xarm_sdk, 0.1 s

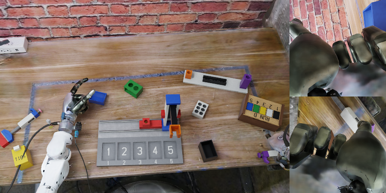R 356 -519 60, 2 -27 -96, -100 0 -2, 53, tips -5 -130 248, -3 -195 250, 12 -136 156, 36 -137 149, 50 -146 133. L 659 201 135, 44 -88 19, 83 31 -47, 96, tips -54 119 230, -55 231 225, -16 150 130, 6 152 125, 21 164 111. Camera 27 31 1134, 50 -4 -87, -8 -100 0
right.set_servo_cartesian([356.4, -518.7, 60.5, -178.6, -15.7, -90.5])
right.set_gripper_position(472)
right.move_thumb(-4.7, -130.1, 248.1)
right.move_index(-3.5, -194.8, 249.9)
right.move_middle(12.1, -136.1, 155.8)
right.move_ring(36.1, -137.0, 149.4)
right.move_little(49.9, -145.9, 132.8)
left.set_servo_cartesian([658.8, 201.3, 135.2, -68.5, 59.5, -134.8])
left.set_gripper_position(850)
left.move_thumb(-53.8, 119.2, 229.7)
left.move_index(-55.0, 231.1, 224.6)
left.move_middle(-15.9, 150.0, 130.4)
left.move_ring(5.8, 152.1, 124.8)
left.move_little(20.8, 163.8, 111.3)

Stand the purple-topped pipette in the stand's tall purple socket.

right.set_servo_cartesian([354.5, -519.3, 60.0, -178.6, -15.5, -90.9])
right.set_gripper_position(464)
right.move_index(-3.5, -194.9, 249.9)
